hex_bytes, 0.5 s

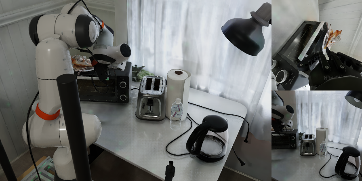R -225 666 1284, -53 60 61, -44 -80 41, 20. Camera 923, 0 54 84, 100 0 0

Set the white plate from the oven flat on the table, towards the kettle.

80580C8088027F57F6C58
